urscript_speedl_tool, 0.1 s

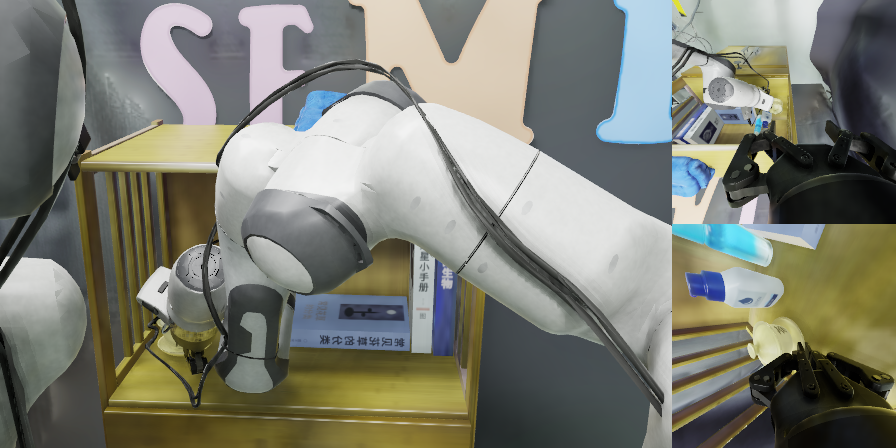R -255 541 1020, -24 71 67, 28 71 -65, 7. L -371 179 794, 2 89 46, -100 -1 6, 88. Camera 566, 0 29 96, 100 0 0

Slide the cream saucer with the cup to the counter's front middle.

speedl(in_tool([0.091, 0.106, -0.104, 0.01, 0.22, 0.19]), a=5) # right
rq_move(254) # right
speedl(in_tool([0.000, 0.000, 0.000, 0.00, 0.00, 0.00]), a=5) # left
rq_move(1) # left
